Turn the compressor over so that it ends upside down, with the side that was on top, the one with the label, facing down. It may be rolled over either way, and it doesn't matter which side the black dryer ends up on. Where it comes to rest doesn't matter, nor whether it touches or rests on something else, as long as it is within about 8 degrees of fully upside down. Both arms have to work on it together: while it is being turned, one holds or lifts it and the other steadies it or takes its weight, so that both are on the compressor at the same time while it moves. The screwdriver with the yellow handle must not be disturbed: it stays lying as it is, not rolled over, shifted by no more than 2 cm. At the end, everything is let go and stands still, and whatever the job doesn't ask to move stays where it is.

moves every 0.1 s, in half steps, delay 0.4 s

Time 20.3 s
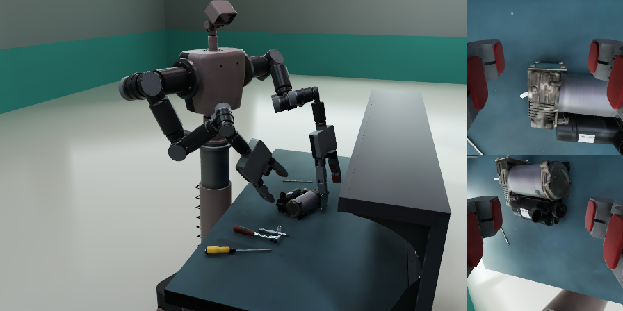C520 R547684651549574546450567446106e449636630 L608693673520598491433507426106e575612738 E500545

L476500519
L476500516
L475502517501498499500e508512512
L476500516e513508512
L494510508500500500491
L503524500500500500491
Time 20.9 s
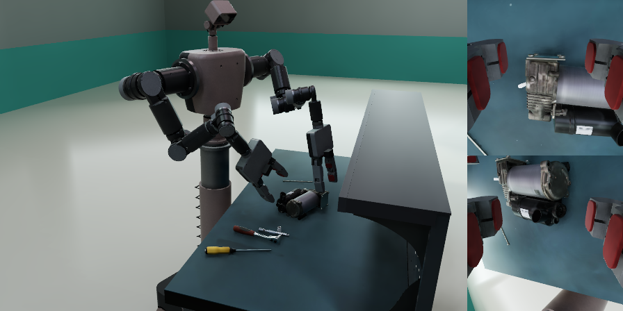C520 R547684651549574545449567446106e449636630 L604693676520598491434507426100e574615740 E500545

L506528500
L504528499
L506528497
L503516500
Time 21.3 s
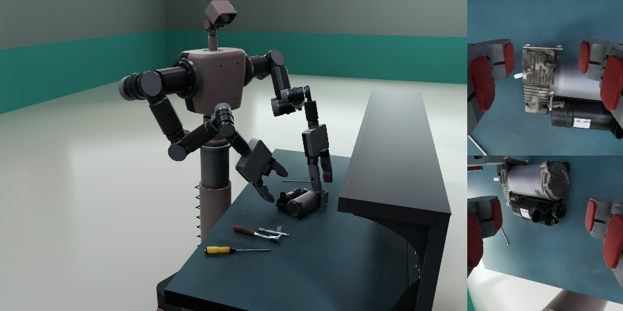C520 R547684651549574545449567446106e449636630 L601695677520598491434507425091e575617741 E500545

L503516500e511500506
L504524499e512502508
L508528500
L507528499
